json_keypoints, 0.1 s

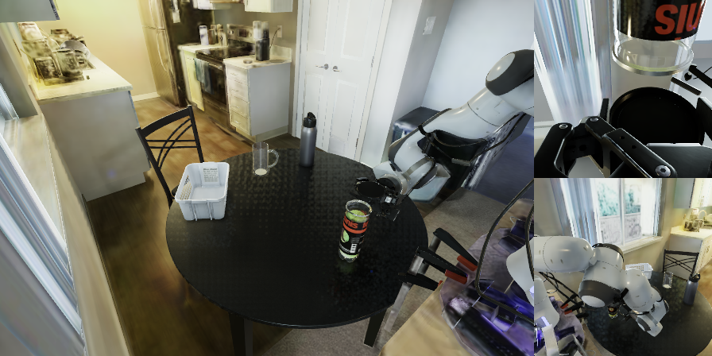R 417 -13 250, -9 95 31, -100 -9 0, 81. Camera 64 635 752, 67 -50 -55, -60 -80 -1
{"arm": {"points": [427.5, -126.6, 212.1, 467.3, -8.4, 249.4, 367.0, -17.7, 249.7]}}

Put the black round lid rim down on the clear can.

{"arm": {"points": [424.9, -104.5, 199.1, 444.9, 12.0, 235.7, 384.3, 6.6, 235.7]}}
